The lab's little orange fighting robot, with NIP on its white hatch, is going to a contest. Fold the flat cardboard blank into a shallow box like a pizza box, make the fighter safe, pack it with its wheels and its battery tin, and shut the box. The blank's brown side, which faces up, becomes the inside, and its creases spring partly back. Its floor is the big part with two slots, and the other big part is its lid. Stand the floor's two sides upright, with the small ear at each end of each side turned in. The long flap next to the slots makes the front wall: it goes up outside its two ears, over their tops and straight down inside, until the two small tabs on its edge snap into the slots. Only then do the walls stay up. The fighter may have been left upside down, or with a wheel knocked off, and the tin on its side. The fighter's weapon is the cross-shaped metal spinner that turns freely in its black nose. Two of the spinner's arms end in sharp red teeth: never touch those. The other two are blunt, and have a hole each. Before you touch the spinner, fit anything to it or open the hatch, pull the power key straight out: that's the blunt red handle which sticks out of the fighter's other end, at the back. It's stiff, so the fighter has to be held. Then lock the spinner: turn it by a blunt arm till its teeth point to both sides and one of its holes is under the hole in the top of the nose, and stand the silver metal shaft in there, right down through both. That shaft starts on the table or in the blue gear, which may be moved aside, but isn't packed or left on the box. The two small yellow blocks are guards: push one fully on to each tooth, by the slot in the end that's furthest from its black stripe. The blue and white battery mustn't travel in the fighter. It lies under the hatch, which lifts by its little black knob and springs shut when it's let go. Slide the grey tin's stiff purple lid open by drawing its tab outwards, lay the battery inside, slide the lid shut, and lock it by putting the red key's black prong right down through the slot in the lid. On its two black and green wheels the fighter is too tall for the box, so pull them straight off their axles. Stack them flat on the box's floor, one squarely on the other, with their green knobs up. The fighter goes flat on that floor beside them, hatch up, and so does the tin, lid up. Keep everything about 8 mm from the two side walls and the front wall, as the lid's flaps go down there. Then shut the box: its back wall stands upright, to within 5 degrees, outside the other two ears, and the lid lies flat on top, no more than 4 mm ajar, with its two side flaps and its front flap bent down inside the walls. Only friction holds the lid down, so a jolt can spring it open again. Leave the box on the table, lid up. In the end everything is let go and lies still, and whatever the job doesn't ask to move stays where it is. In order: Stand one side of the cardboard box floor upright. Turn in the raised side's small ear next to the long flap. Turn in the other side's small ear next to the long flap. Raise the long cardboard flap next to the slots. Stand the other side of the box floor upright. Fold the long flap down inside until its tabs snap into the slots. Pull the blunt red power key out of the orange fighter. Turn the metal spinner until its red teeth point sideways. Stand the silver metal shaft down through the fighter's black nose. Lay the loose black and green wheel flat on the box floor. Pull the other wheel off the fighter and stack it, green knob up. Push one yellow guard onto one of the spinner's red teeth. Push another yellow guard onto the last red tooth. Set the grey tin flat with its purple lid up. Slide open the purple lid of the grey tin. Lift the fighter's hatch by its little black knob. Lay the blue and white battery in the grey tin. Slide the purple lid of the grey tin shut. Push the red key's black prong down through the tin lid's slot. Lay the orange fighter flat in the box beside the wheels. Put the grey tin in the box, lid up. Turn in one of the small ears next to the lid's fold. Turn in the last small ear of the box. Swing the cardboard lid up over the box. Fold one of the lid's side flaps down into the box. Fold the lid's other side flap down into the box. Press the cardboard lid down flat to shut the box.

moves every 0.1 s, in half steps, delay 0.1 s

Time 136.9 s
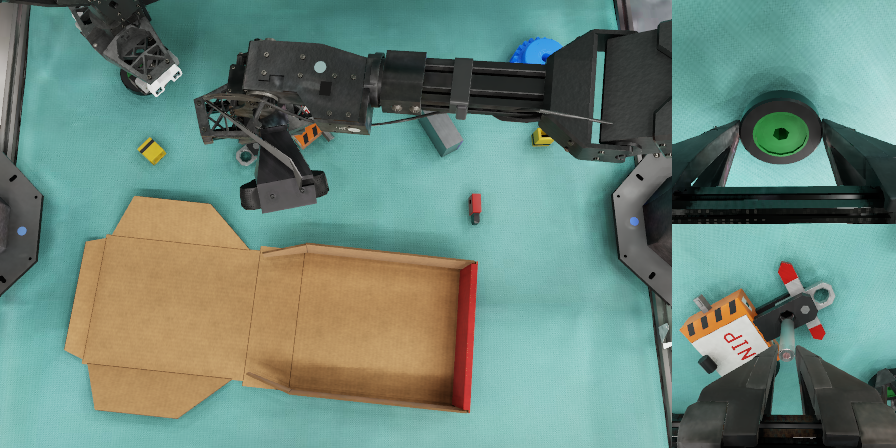C577 R482679320491599514403494479012 L438697345500600501573501432060

R501508498
R500508500
R500508500
R499512502
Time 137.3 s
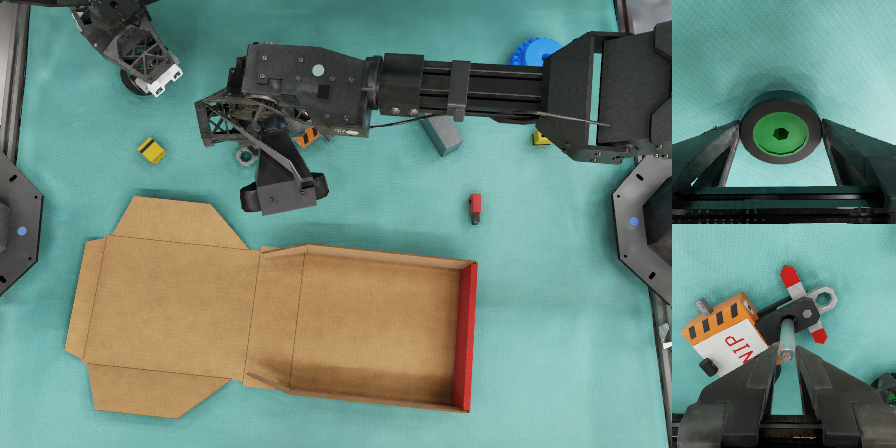C577 R482680320492599514402495478012 L438697345500600501573501432060

R499516502
R500518503
R502518504
R502520504
